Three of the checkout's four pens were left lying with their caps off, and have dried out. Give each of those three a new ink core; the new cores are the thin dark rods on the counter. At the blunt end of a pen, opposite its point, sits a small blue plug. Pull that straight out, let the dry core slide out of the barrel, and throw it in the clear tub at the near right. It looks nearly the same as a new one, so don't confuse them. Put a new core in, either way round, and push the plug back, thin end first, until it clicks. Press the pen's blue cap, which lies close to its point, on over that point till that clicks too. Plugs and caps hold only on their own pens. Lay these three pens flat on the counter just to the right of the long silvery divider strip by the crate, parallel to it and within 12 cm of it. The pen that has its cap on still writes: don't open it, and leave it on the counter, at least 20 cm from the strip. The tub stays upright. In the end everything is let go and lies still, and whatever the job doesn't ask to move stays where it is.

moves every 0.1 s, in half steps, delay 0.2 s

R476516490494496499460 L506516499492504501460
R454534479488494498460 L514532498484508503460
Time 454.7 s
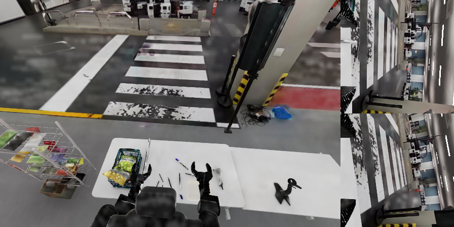C546 R565779386504516599598517493097e552760237 L450777384517507598599497483097e414758240

R461528482490494500460e536490484 L510520500490506504460e458496519
R459528482484490499460e561486490 L508516501486506504460e447494525
R450536478475484496465 L516526497477512508466
R452526481479488497475 L514514500483510505476
R457524483479488497487e544492509 L511510502483510505488
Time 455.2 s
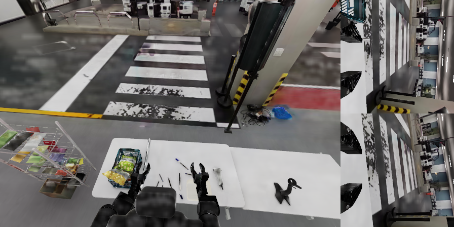C546 R554787382497531595599514499040e559758236 L453785383523524594597497477039e408758243

R448534478473484496495e552492520 L512522500473512508495
R464520488483488495500 L507508503483508507500e477500532
R460518488483488495500 L507504505485510506500e480502538
R450534480472486492500 L510524498475514510500
R464518490481490495500 L507506505485508506500
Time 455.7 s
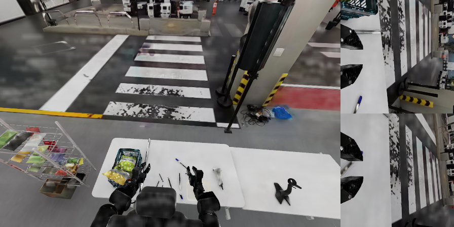C546 R545795377490547588599512505027e566757238 L456790383529540587595497470027e403758250

R462516492483490495500e512506539 L505504507485508508500
R454534481472486492500e508508551 L510522498475512510500
R464518490483488495500 L505506505487508508500
R465516493485490494500 L505506507487508508500
R452536481472488492500 L510524498476512512500
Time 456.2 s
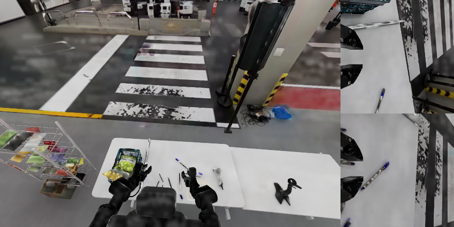C546 R535803372484566573599508514027e567759249 L458795382533559574592498461027e402760263

R460522490481490495500 L509510507483508509500
R463520494483492495500 L509508509485508508500
R456540479474490490500e479506562 L512522498478512512500
R457526486481490495500e492502554 L509512505483508509500
R466528491483492493500 L511510504485508508500
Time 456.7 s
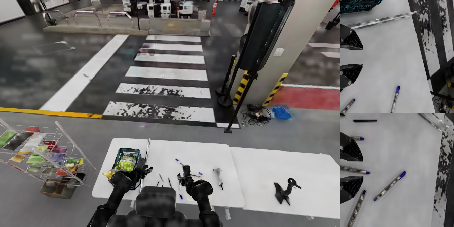C546 R524812367484581556598505521027e562762260 L459801381532575557588498453027e404760277

R459542482476490488500 L512520498480512513500e505484572
R451534485479490493500e470500553 L512514502483510511500e502482566
R456534489483492493500e479496548 L503514508485508510500
R463548484482492489500 L504520501482508513500
R448552478478490491500 L499520504482508515500
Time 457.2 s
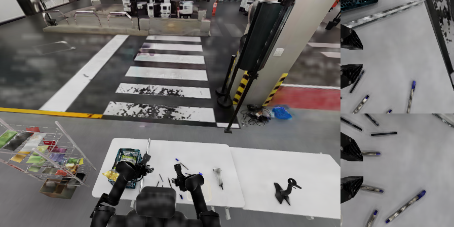C546 R516820363486590541596502527027e556763272 L462804381530585544585498447027e406756293

R457556483485494494500 L501522506480510517500
R466558487493498497500 L505526503479512520500
R480546487e520496511 L501518504484510515500
R491520491e527494514 L501522504484510517500
R506506499 L506528499477512522500
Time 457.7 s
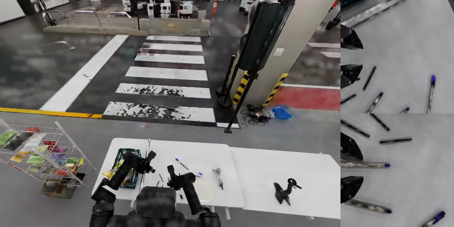C546 R505834359489595530595501531027e551762279 L464810380521595525580499440027e406744313

L510530498477514524500
L505526505481512521500
Re525492516 L502522502484508517500
Re531488519 L500516502492506511500
R509502503 L500514502495504509500e520468523
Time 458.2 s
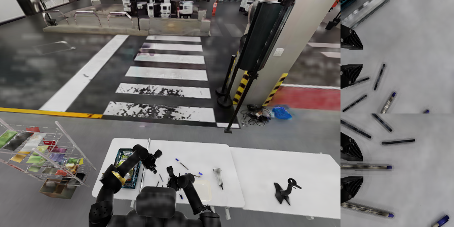C546 R505834359490595530595500531027e554761280 L467817379508599507574499433027e414733327

L502514500495504507500e518468523
L499514504497504509500
Re532486521 L500514502497502507500
Re536484523 L506512499495502505500
R509504503 L502506502e514480512
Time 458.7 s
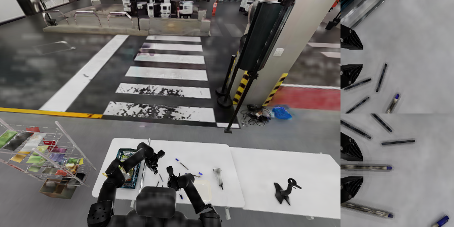C546 R504834359489595530595501531027e558760283 L468821379501600501572500430027e421726333

Le501484508
L491502506
L494502501
hold
hold
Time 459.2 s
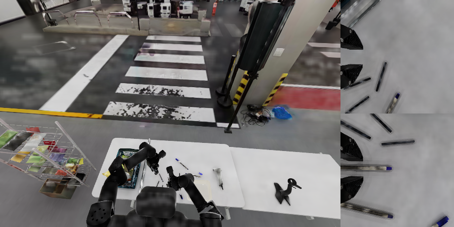C546 R505834359490595530595500531027e561759284 L468822379500600500571500430027e424724335

hold
hold
hold
R498506498498500500493
R496510499498500500493
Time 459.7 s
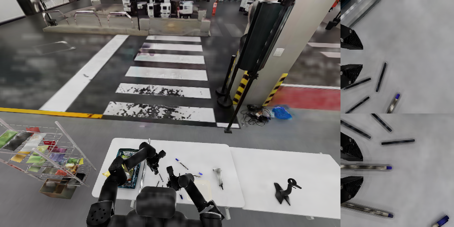C546 R506834359490595530595500531027e562758285 L468822379500600500571500430027e424724335

R494512499500500500495
R496512501e511494508
R496514499e514494510
R502516500
R500516498
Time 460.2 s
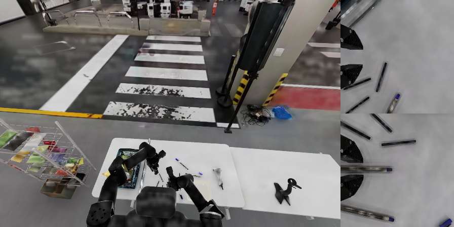C546 R505837359491595530595500531021e562758286 L468822379500600500571500430027e424724335

R500510500
R500510500
R500512502
R500516500
R500512500
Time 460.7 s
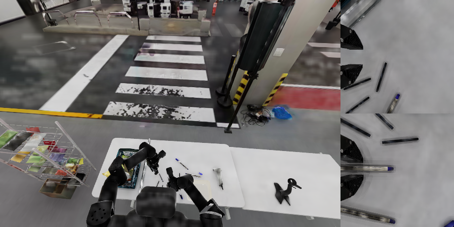C546 R505840359491595529595500531021e563757287 L468822379500600500571500430027e424724335

R500508500
R500506500
R500506500
R500506500e507494509
R500508500e507494509
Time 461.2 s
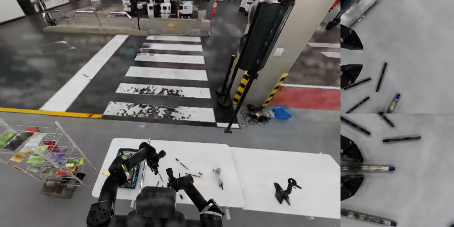C546 R505843359491595529595500531021e563757287 L468822379500600500571500430027e424724335

R500500500
R500500500
hold
hold
hold
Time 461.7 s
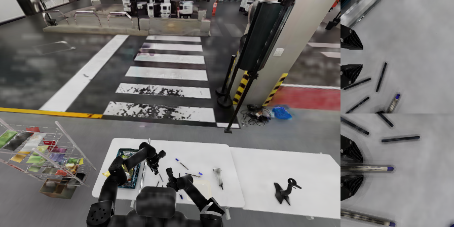C546 R505843359491595530595500531021e564757288 L468822379500600500571500430027e424724335

R500502498500500502480
R498502498500500502480
R500502498500500500487
R499500494500500500494 Le493482509
R501472496501496496494 Le493478509
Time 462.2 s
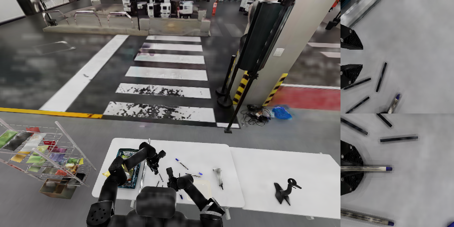C546 R505842360490595530595500531008e564756288 L468822379500600500571500430027e424723335

R501446496501492494494 L487498510
R501444506506484489494 L497500492500510500500
R502458510511476482494 L502500477500522498500
R501470506513472478494 L502500473500532500500
R499476504513472480494 L504500473500538500500e482458515
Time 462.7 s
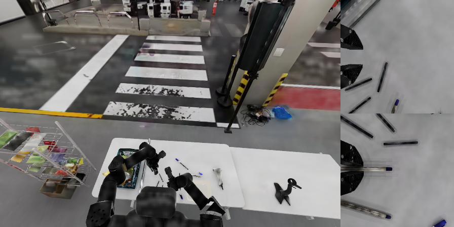C546 R506834359495595531592492539008e565756289 L468822379500600500568500426027e422721336

R498478502513472480494e513482530 L504500473500540500500e484452517
R500480502513472480494e517478532 L492502477500540502500
R501482506515472479494 L494504473498540502500
R501484504517472481494 L499504468496540503500
R498486500518472483494 L499504468496540503500
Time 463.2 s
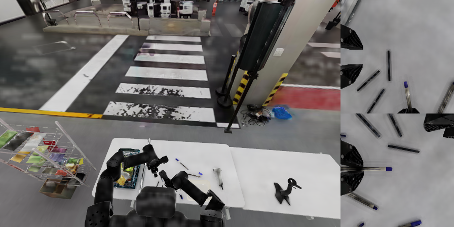C546 R506829359503591541577471557008e566752295 L469821374501600502540501408027e418714338

R498488498518472483494 L497504468498538502500
R496488501518470483494e520476525 L500506464496538501500
R496488499518470485494e522474527 L502506461496540501500
R498488502520472487494 L510506464496530503500
R496490499517476489494 L519508465494518503500
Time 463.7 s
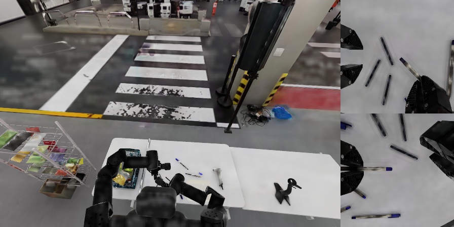C546 R506826360505581558553449568008e570749299 L473821368502600502501502400027e418708340

R495494497511482492494 L518508473494510503500
R496492499515480492494 L499508482496504503500
R496490501520476489494 L488508488e496504499
R495492497521472491494e519476517 L482508489e491504497
R493492497521472491494e521474519 L485508482494498501500
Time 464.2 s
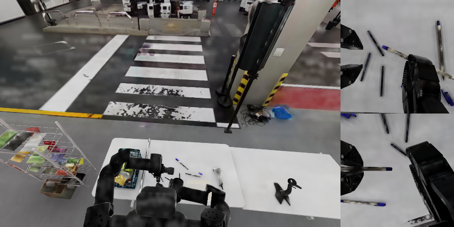C546 R506824361501573569536436568008e573745302 L479821365501600502491502400027e421707341

R498492498523472490494 L486508486494498503500
R493492495523470492494 L486508486494500503500
R495494495521470495494 L489504494
R491494495521472495494 L493502497
R489496496515482496494 L495502497
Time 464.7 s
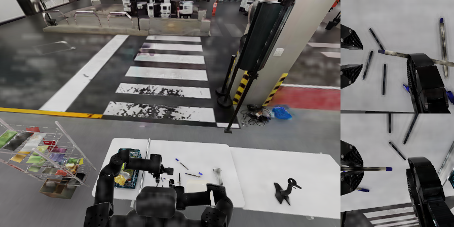C546 R505822361487557581515420559008e577740305 L477821364500600501491501400027e421707340

R487500496508490499494
R482496501506492501494
R484496503506492499494 Le495510497
R488496502504494499494 Le495512497
R494498501 L501500496
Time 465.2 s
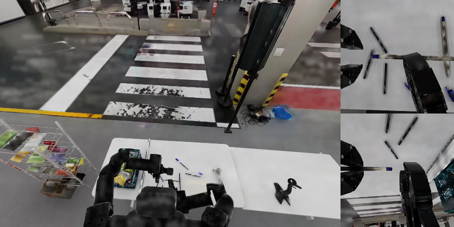C546 R502821361477548584505414551008e578738307 L476822364500600500491500400027e420707340

hold
hold
hold
hold
hold
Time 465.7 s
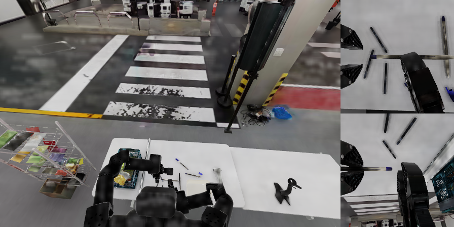C546 R501820361476548585504414550008e578738307 L477822364500600500491500400027e420708340

hold
L510500498
L518498497
L522498499
L518500499
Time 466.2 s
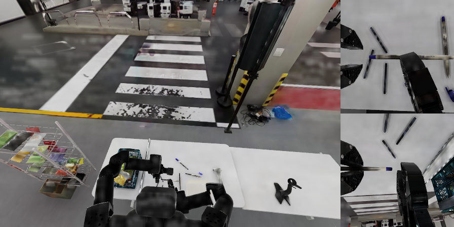C546 R501820361476548585505414550008e578738307 L477822363500600500491500400027e420709340

L516500499
L516500499
L516500499
L512500500
L506500501500500500474e501512496
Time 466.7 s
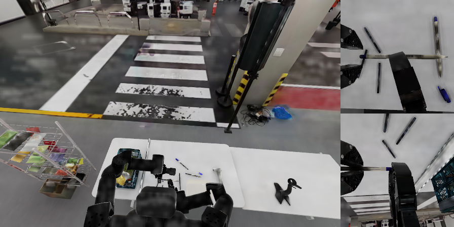C546 R501820361476548585505414550008e578738307 L482821363500600500491500400027e424710340

L502500502500500500474e497512496
L503502495500500500482
L502500500500500500495
L502500500500500500495
L502500500500500500495
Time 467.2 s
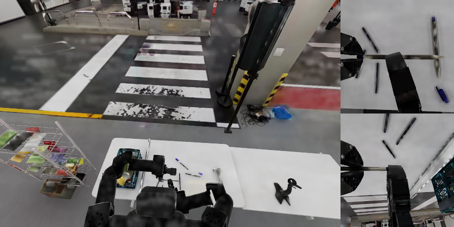C546 R501820361476548584504414550008e578738307 L483821363500600500491500400006e424711340

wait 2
R506500499 L488500500
R512500498 L474500502
R518500499 L462500504
R526502500 L452502506
R533504501 L442504507
R526502500 L450504506
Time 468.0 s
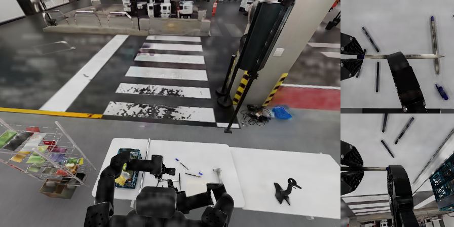C546 R502820361475547584505414550008e580737307 L479821363501600500490500400006e420710339

R528478496 L452508514
R543458491 L437518524
R532468495 L450514518
R537476492 L459524521
R552474486 L460536531
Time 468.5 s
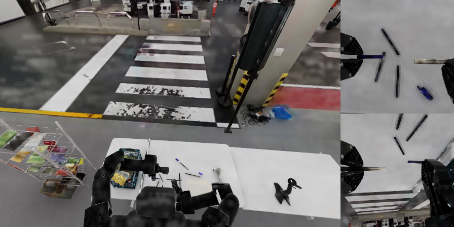C546 R510815360476547585505413550008e588731305 L466824367500600500491500400006e412709338

R567470485 L443546535
R564474484 L457550523e492532487
R568478483 L472552515e500538488
R568482483e554458455 L485550504
R570484483e551458449 L488536504
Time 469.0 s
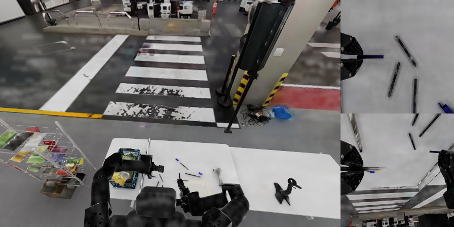C546 R523809357475547585505413550008e598723301 L458833373500600501491501400006e410712337

R574488480 L492528499
R572488483 L496524499
R572490484 L498518498
R574490484 L496514501
R574492484 L496512501
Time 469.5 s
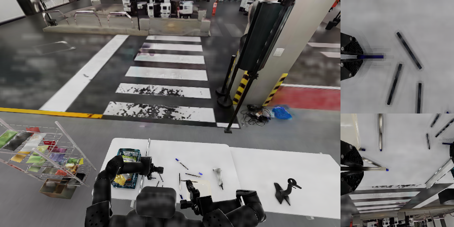C546 R540804353475547585505413550008e610712289 L457841374500600500491500400006e412718335

R577496488 L496510501
R579496489 L496506501
R579498489 L496504501
R579498489 L496504501500498500514
R582500491 L498504498500498500513
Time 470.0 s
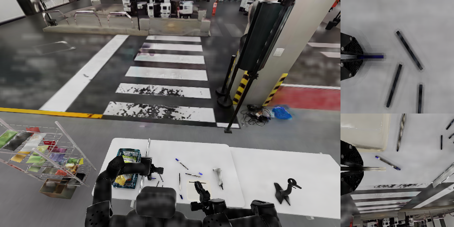C546 R557802350474547584505413550008e617703274 L457843374500600500491500400006e413719335

R554502496512482462494 L498502500500500500511
R524502498523460426494 L498500500500500500505
R501504494523454415494 L503472495500496500500
R501506492521456416494 L507446491500490500500
R500510490521456418494e495520509 L517444491502478500500
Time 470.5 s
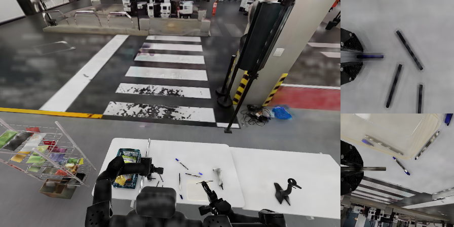C546 R568801350475546585465414536008e618700265 L457842373500600500492500400018e413719335

R509512491522458422494e496516503 L520458489502468500500
R513512492514476447494 L517480489500482498500
R512508496514474445494 L513488492500480498508
R504502499521458426494 L510486486500470500508
R514506502515476451494 L518486485500464500506
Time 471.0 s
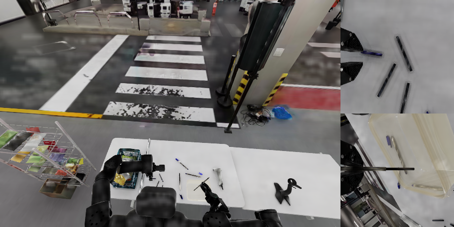C546 R567801349475547585412452500008e617703268 L460833370500600500511500401019e411718335

R519502505504498485494 L518488487500464498500
L520490485500464498500
L518492485500464498500
L520494485498464498500
L516496485498462498500
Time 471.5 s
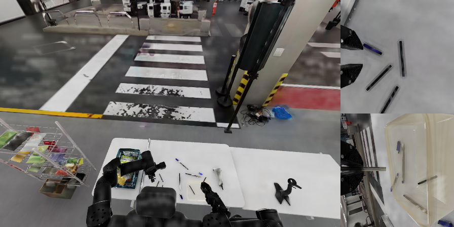C546 R568802349475547585404478484008e617703268 L463830367499600501541501409025e412725332

L518498485500462498500e507528483
L517500481498462498500e504522485
L509502491500464500500
L512504486500462498500
L514506484498462498500
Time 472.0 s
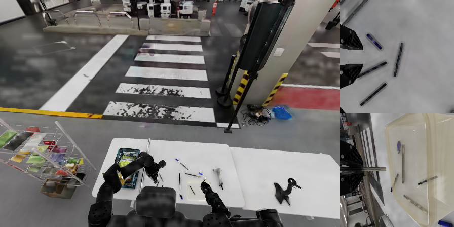C546 R569802349476547585404478485008e617703268 L468828363499600501568501427025e415733327

L515508481498464498500e489516483
L515512481500464500500e487514484
L507518483501466504500
L508514485498482500500
L505514491500492498500
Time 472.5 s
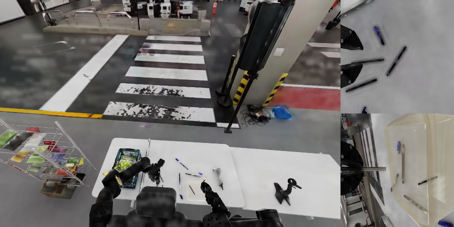C546 R569802349476547585404478485008e617703268 L472830359499600501590501456025e413740322

L506514497
L505516491500496500500
L503514493498496500500
L501516496498496500500
L501516496500496502500
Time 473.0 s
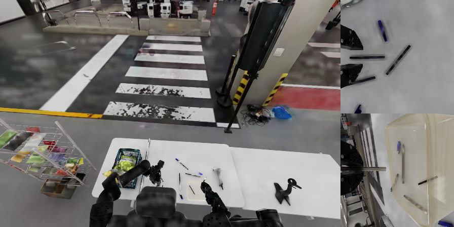C546 R569802349476547585404478485008e617703268 L473834358500600500592500461025e414742319

L503514493500496502500
L503508493
L498504498
hold
hold
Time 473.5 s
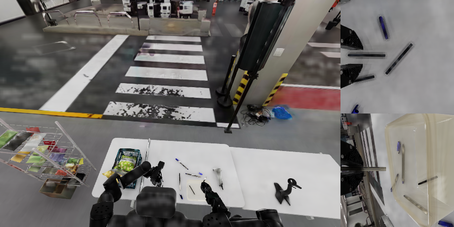C546 R569802349476547585404478485008e617703268 L474836357500600500593500463025e415743318

L496506499500500500492
L493512497500502500492
L493512495500502500493
L493514497
L496516499
L496516499
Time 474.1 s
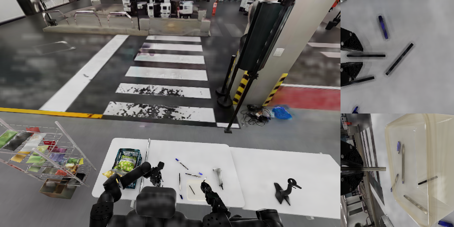C546 R569802349476547585404478485008e617703268 L473838357500600500592500462018e415744318

L500514498
L498514498
L500516498
L500514498
L500510498
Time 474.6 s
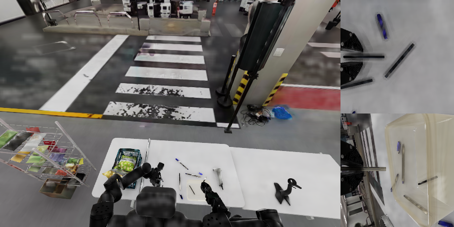C546 R569802349476547585404478485008e617703268 L473842357500600500593500462018e415744318

L498508498
L500508498
L500508500
L500506500
L500500500
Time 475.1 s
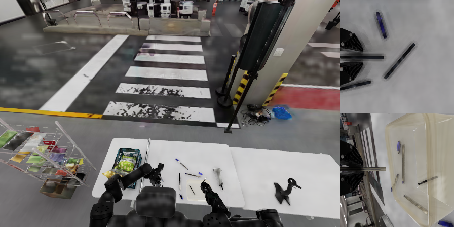C546 R569802349476547585404478485008e617703268 L473843357500600500592500462018e416744318

L500500500
hold
L500498500
hold
R500500500490520536494 L498500500500500500483
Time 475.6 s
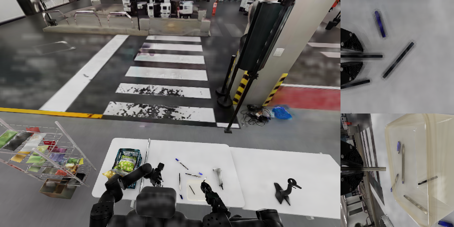C546 R569802349476547585404478485008e617703268 L473843357500600500593500462018e417744318

R500500500479540574494 L498500500500500500483
R491500497477546587494 L500500500500500500490
R489496498477546587494
R492494501477546585494 L494470501500504500500
R492490503486530553494 L494470501
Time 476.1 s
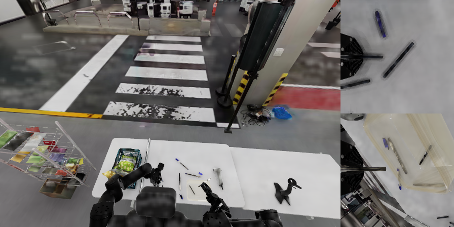C546 R569803348476548584431431520008e618702267 L473843357500600500593500462004e416744318

R493486509488530554494 L495456509502506498497
R499494504490522540494 L497468505
R500488510489526548494 L492466511502518500497
R499496504481540572494 L487462508502532500497
R474494514491526546494 L486462512502536500497
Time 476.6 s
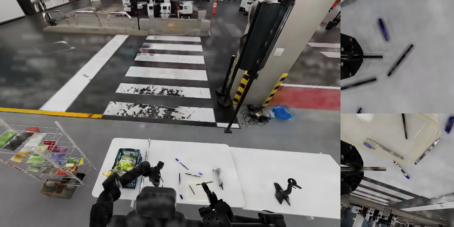C546 R568803347475549584481413545008e618701265 L472835356501600499589499454004e413741320

R446498519500506510494 L487470510502534502497
R449502510 L493482507502522502497
R449508508 L495486505500518500497e494470523
R443516511 L492488503500522500497e492464526
R421516513e480550550 L488484512502524502497
